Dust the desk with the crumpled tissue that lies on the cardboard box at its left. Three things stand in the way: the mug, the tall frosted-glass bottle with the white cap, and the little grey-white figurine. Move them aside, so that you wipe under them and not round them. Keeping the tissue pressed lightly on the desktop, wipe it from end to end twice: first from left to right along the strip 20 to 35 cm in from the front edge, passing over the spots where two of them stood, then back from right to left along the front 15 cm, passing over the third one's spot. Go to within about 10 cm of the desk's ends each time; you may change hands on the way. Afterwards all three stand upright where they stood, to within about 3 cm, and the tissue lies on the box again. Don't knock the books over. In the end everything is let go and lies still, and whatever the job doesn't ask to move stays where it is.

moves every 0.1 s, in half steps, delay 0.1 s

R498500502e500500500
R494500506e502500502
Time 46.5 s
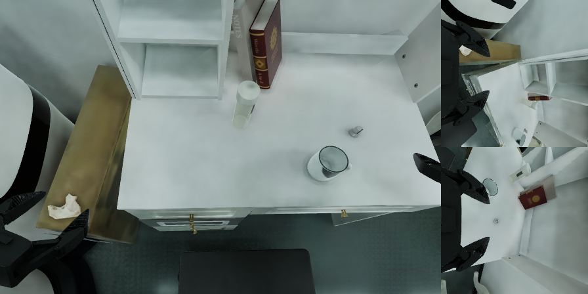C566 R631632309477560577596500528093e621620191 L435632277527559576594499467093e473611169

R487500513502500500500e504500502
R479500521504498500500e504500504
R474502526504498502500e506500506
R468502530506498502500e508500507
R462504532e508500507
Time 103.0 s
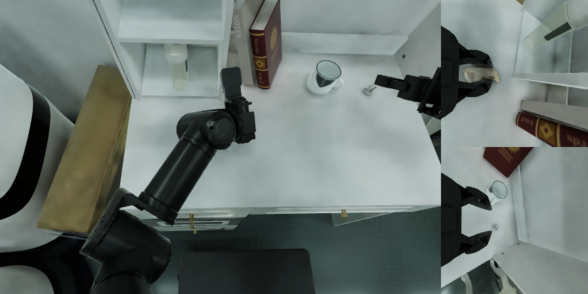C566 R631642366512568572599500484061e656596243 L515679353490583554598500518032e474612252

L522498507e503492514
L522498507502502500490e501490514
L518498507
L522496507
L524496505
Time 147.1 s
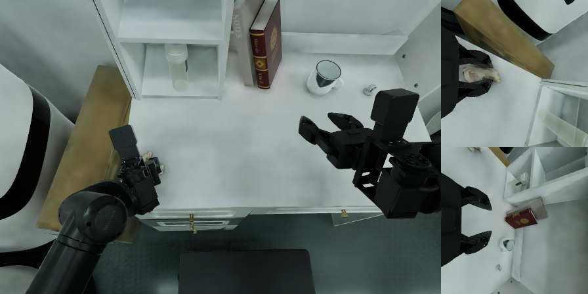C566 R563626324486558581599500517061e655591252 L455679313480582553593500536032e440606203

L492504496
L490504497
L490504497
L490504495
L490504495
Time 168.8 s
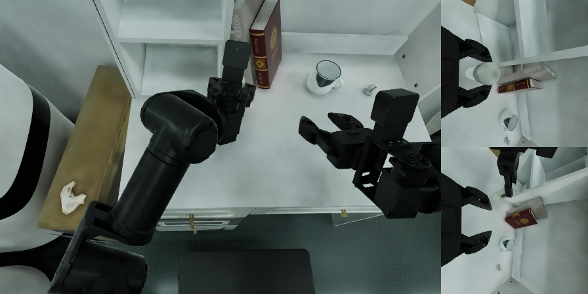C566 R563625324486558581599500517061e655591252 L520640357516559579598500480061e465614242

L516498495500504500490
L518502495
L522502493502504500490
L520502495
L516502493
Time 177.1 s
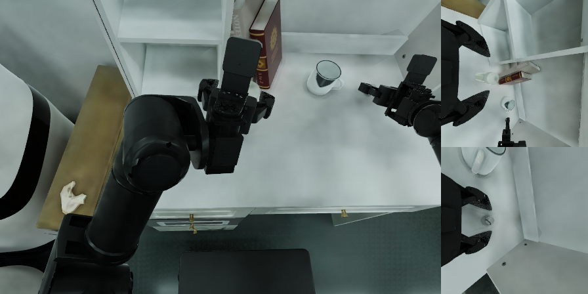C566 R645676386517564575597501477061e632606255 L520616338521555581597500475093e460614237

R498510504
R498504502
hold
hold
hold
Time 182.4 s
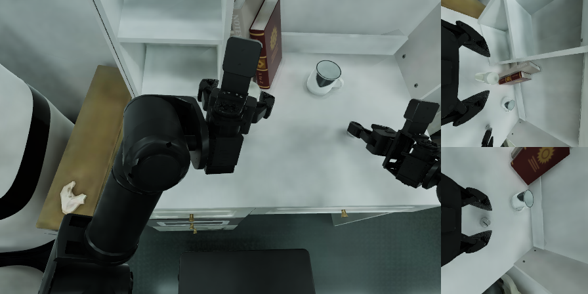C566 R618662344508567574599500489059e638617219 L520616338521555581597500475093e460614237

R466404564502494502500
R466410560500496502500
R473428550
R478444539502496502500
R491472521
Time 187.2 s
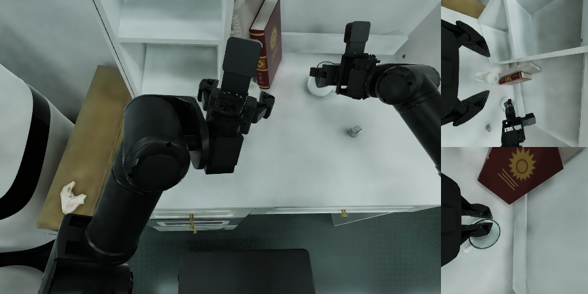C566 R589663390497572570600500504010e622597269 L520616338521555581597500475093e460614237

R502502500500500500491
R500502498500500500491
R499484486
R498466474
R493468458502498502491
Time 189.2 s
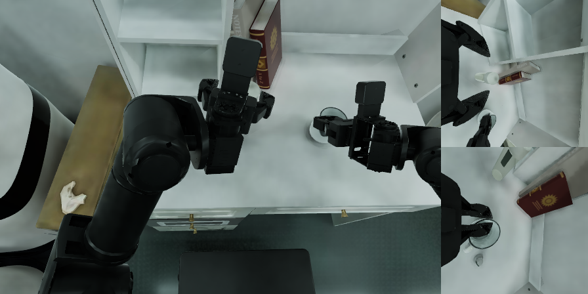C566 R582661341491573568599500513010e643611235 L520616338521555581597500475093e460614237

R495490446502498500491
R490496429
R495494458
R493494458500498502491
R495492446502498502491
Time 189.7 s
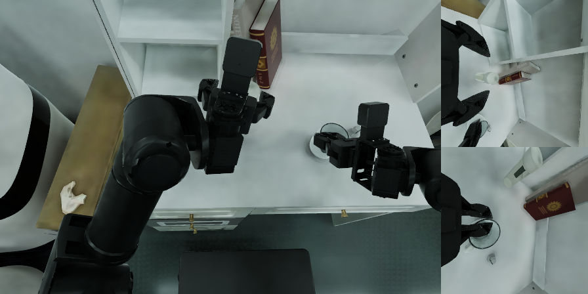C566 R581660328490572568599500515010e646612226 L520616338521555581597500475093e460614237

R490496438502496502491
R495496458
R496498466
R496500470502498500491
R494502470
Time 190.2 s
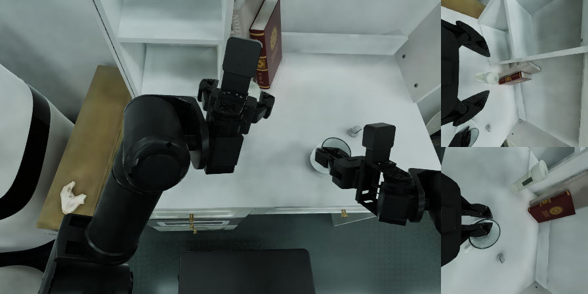C566 R579661316488572568599501517010e650610218 L520616338521555581597500475093e460614237

R497500478
R497498482
R499498486
R500496494
R500498500
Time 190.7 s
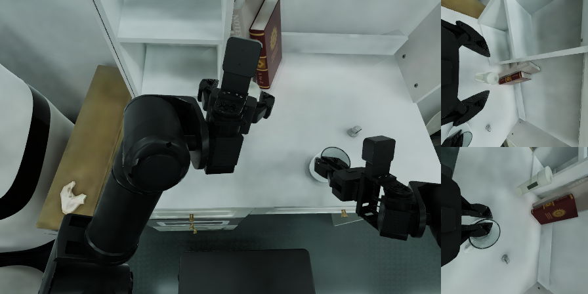C566 R579662311487572568598501518010e651610214 L520616338521555581597500475093e460614237

R500500502
R500504502
R500508502
R500506502
R500504502
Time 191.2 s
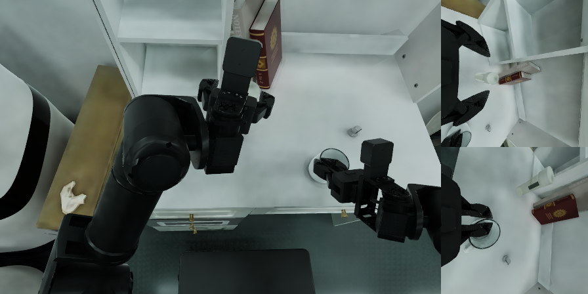C566 R578663311487572569598501518010e651610213 L520616338521555581597500475093e460614237

R502504500
R502504500
R502504500
R502504498
R502504498
R502504500
R502504500
R502502498498498498533
R502500498498498498533
R502476496500500500527
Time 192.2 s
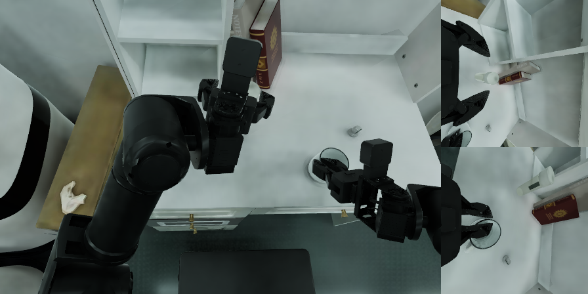C566 R578664310487572568598500518032e652608213 L520616338521555581597500475093e460614237

R504452492502500500510
R511426477508498502500
R522412465512496503500
R531414454516494503500
R539418450520492505500
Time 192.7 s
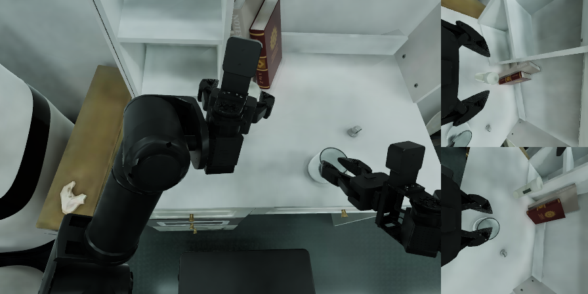C566 R583646304484566573598501520041e660600208 L520616338521555581597500475093e460614237

R531440454516492503500
R524460460510494499500
R511480479
R503496490
hold
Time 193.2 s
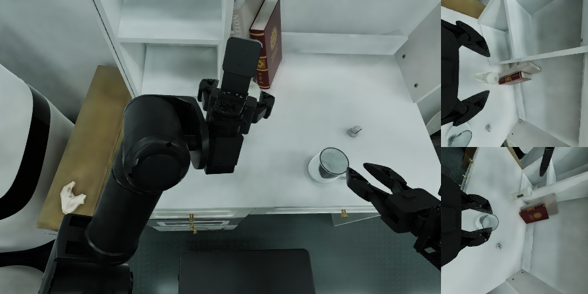C566 R588637297481559578597500524041e672582200 L520616338521555581597500475093e460614237

R498496500
R498494502
R498494502
R498496502
hold
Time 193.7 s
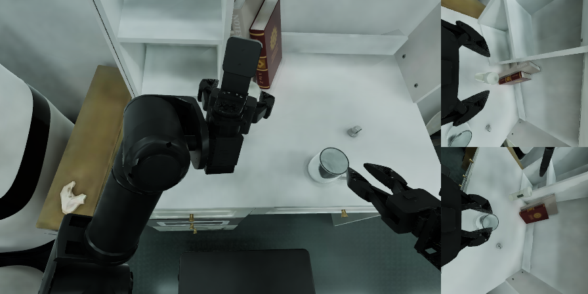C566 R588636297481559578597500524041e672582200 L520616338521555581597500475093e460614237

hold
hold
hold
hold
hold
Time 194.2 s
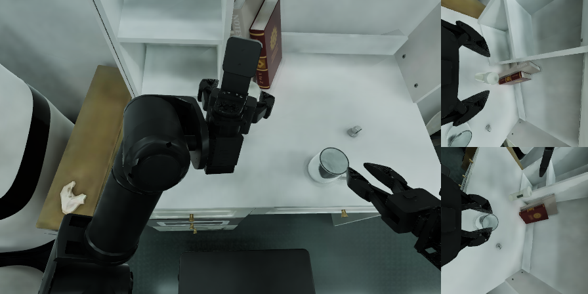C566 R588636297481559578597500524041e672582200 L520616338521555581597500475093e460614237

hold
hold
hold
hold
hold
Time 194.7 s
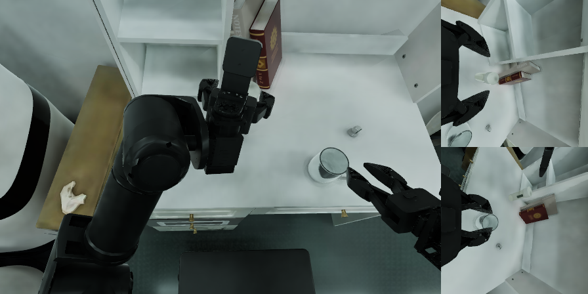C566 R588636297481559578597500524041e672582200 L520616338521555581597500475093e460614237

hold
hold
hold
hold
hold
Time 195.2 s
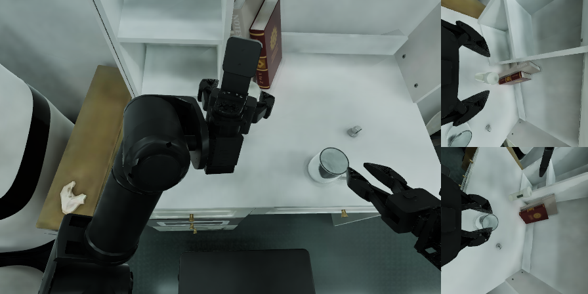C566 R588636297481559578597500524041e672582200 L520616338521555581597500475093e460614237

done
